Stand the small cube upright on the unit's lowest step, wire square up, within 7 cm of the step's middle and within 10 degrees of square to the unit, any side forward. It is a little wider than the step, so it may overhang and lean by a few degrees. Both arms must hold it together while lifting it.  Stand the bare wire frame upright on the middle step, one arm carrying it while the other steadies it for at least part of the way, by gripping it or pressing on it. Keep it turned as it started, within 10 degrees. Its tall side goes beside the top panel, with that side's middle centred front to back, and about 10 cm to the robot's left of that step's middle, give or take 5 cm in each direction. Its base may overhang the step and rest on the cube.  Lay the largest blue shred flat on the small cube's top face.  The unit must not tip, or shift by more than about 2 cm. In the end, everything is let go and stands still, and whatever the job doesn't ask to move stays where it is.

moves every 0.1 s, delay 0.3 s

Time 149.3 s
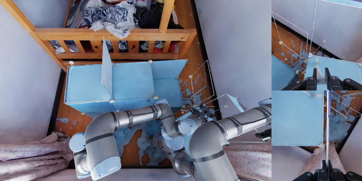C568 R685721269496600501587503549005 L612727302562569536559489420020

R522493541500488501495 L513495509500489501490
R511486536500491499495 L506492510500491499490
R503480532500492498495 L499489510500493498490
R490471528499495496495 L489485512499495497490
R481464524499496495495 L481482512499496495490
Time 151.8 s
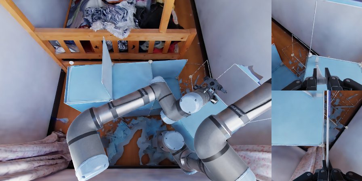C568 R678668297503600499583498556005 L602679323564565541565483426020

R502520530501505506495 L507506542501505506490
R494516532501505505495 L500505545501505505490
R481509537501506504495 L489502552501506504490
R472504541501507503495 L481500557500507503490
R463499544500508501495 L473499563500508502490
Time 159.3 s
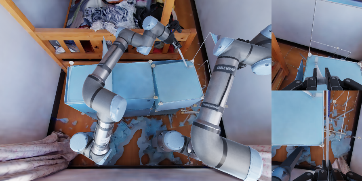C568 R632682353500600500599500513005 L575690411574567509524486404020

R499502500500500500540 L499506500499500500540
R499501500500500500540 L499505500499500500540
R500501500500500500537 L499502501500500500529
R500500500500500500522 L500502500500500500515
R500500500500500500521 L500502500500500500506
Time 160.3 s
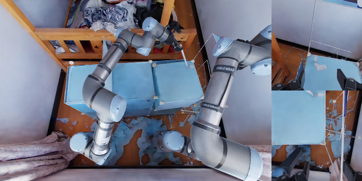C568 R632683353500600500599500513066 L575691411574567509524485404066

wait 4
R500495500 L496495500500500500522
R500489500 L493491500500500500522
R500472500 L482478498500500500522
R500458500 L473465497500500500522
R500449500 L461455496500499501515
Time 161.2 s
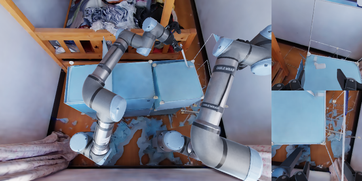C568 R632682353500600500599500513065 L575692411574567509524485404066

R500446500 L452450495499497501500
R500455500 L435452495496492504500
R500464500 L421455495494487505500
R500476500 L401462495491480509500
R500486500 L384466495488474511500
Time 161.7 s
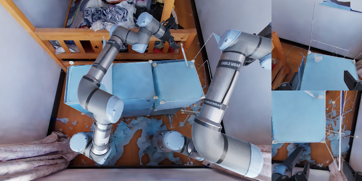C568 R632670353500600500599500513065 L566683410573567509526485404088

R500493500 L372469495486470513500
R500497500 L364471494485467514500
L359475491485465513500
L357479489484465513500
L356487484484464512500
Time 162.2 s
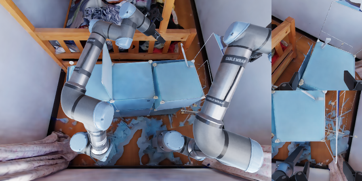C568 R632663353500600500599500513065 L536671410564575517547479414088

L355493480484464511500
L356501475485464509500
L357506471485464508500
L359514467485464507500
L360519464484464506500
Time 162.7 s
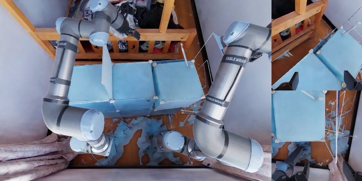C568 R632663353500600500599500513065 L498666407547585523574476438088

L363526461484463504500
L364532458484463503500
L368539455484462502500
L370544453483462501500
L374551450483462500500
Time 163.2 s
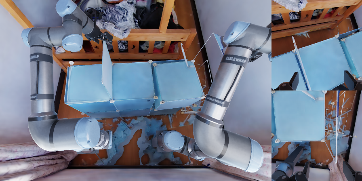C568 R632663353500600500599500513065 L450670397530592523594475478088

L378556448483462498500
L382563446483463497500
L386568445484463496500
L391574443484464494500
L395579442484464493500
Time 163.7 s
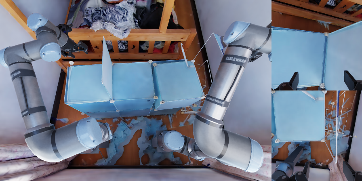C568 R632663353500600500599500513065 L411684384521596517595475521088

L400584441485465492500
L405588439485466491500
L411593437485467490500
L417598436485468489500
L425603434485469488500
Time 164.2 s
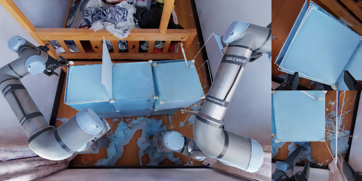C568 R632663353500600500599500513065 L378707367522597509578477558088

L432607433485470488500
L441611432485472487500
L449615432485473486500
L459619432485475485500
L468622432486476485500
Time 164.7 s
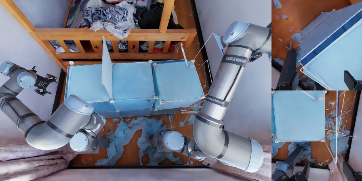C568 R632663353500600500599500513065 L355734350531595503555480581088

L479625433486478485500
L488627435486479485500
L499629439487481485500
L508630442488482485500
L518631448488483485500
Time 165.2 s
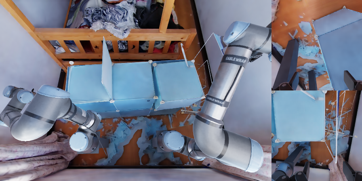C568 R632663353500600500599500513065 L340773328546589498526489596088

L526632452489484486500
L535633459490485487500
L541633465491486488500
L548633473492487490500
L553632479492488492500
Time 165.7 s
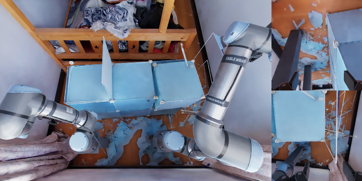C568 R632663353500600500599500513065 L342813311559580497506499600088

L558632486493489495500
L561631491494489497500
L563630498496490499500
L565629503497490501500
L567628509499490504500
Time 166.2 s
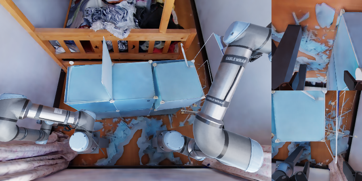C568 R632663353500600500599500513065 L356853303567574499493507600088

L568626514500490506500
L566619517501490508500
L564612519502491509500
L558598519503492510500
L553587519504493510500
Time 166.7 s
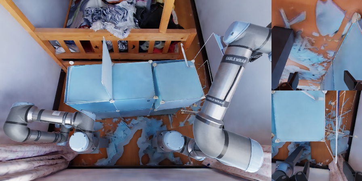C568 R632663353500600500599500513065 L374892304566575504483510598088

L544572517505494510500
L537560516505495509500
L528544512504496507500
L521532509503497505500
L513520506502498503500
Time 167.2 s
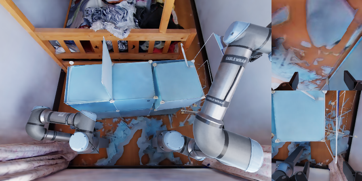C568 R632663353500600500599500513065 L391922310557581512474504596088

L508512504
L504507502
L502504501
L500502501
hold
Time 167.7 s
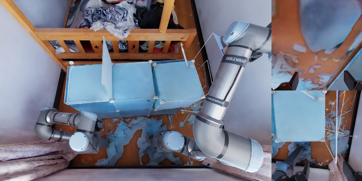C568 R632663353500600500599500513065 L397931312552584516471500596088

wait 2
L500507501500503500500
L500513501500506500500
L501527502500511499500
L502539503500516498500
L502543502500515498500
L501544502500512499500
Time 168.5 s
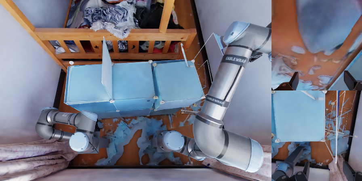C568 R632663353500600500599500513065 L397933313552584515473500596088

L501537501500508499500
L501530500500504500500
L501520500
L501512500
L501506500
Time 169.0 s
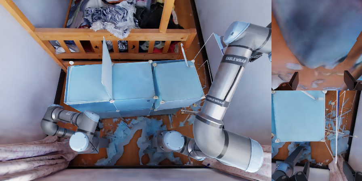C568 R632663353500600500599500513065 L397945314555583508485500599088

L501503500
hold
hold
hold
hold
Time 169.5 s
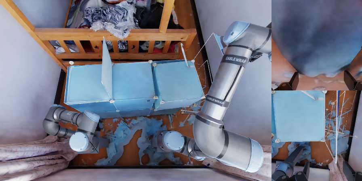C568 R632663353500600500599500513065 L398948314555583508487500599088

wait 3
L499500501
hold
L499500501500498500500
L498500502500497500500
L496500502500494500500
L496500501500492500500
L496500501500493500500
L497500500500495500500
hold
hold
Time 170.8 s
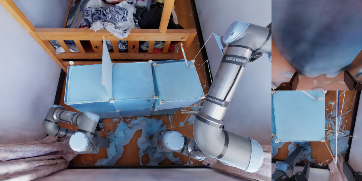C568 R632663353500600500599500513065 L397949314555583510483500598088

hold
hold
hold
hold
hold
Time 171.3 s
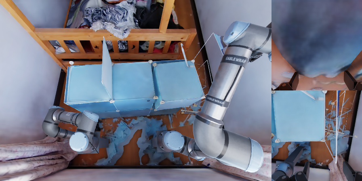C568 R632663353500600500599500513065 L397949314555583511479500598088

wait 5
L500500501
L500500502
L500500503
L499500503
L499501503
L498501502
L497501502500499500500
L496501502500497500500
L495500502500494500500
L495500502500492500500
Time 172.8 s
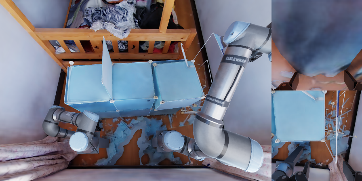C568 R632663353500600500599500513065 L397949315555583511479500598088

L494501501500492500500
L495501500500493500500
L493501499500495502500
L491501498499497504500
L488501497498499506500
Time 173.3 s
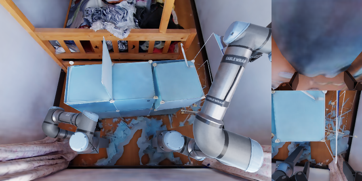C568 R632663353500600500599500513065 L396949315554583515474500596088

L486501497498500507500
L483501496497500509500
L481502496497500510500
L478502495497500511500
L476502495496500512500
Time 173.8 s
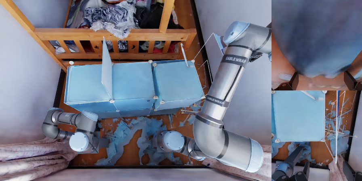C568 R632663353500600500599500513065 L393949315550585515471500596088

L471504494496500515500
L471503493496500515500
L472503493496500515500
L470503493495500516500
L475502494496500513500
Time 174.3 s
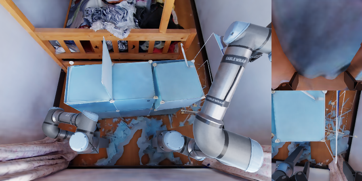C568 R632663353500600500599500513065 L388949314542590513471500596088

L500500500500500500500
L500500500500500500500
L504500501
L504500501
hold
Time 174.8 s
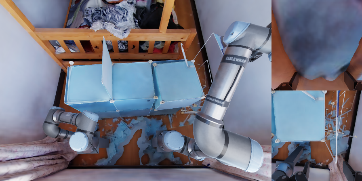C568 R632663353500600500599500513065 L384950312534594510471500596088

hold
hold
hold
hold
L499499500
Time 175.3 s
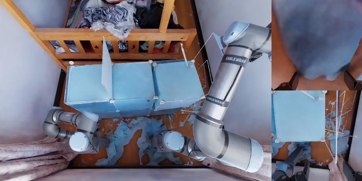C568 R632663353500600500599500513065 L385950312535593511470500596088

hold
L497499499500500501500
L494499499499500503500
L491500498499501504500
L488500497498501506500
L485500496498501507500
L484500495498501508500
L483501495498501509500
L483501495497501509500
L487501496498501507500
L487501496498501507500
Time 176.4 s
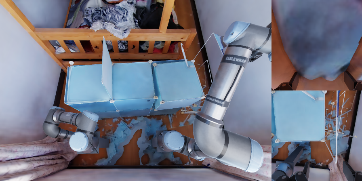C568 R632663353500600500599500513065 L382950312531595510471500596088

L487501496498501506500
L488501496498501506500
L488501496498501506500
L488500497498501506500
L488500497498501506500
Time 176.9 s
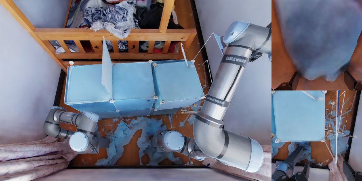C568 R632663353500600500599500513065 L377950310523597507472500596088

L491500498499501505500
L491500498499501504500
L492501498499501504500
L492501498499501504500
L493501498499500504500
